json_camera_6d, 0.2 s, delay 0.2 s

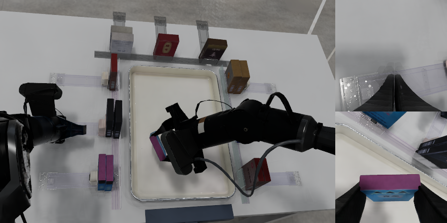R -11 73 667, -67 27 69, -42 -91 -5, 50. L -240 34 734, 9 -2 100, 100 4 -9, 0. Camera 719, 21 -45 -87
{"right": {"position": [-0.011, 0.073, 0.667], "rotation": [-0.613, 0.319, -0.723, -0.416, -0.908, -0.048], "gripper": 0.050}, "left": {"position": [-0.240, 0.034, 0.734], "rotation": [0.035, -0.999, -0.019, 0.995, 0.037, -0.091], "gripper": 0.000}}

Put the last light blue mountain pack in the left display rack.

{"right": {"position": [-0.033, 0.083, 0.632], "rotation": [-0.544, 0.032, -0.839, -0.266, -0.955, 0.135], "gripper": 0.045}, "left": {"position": [-0.242, 0.046, 0.736], "rotation": [0.043, -0.999, 0.017, 0.996, 0.042, -0.081], "gripper": 0.000}}
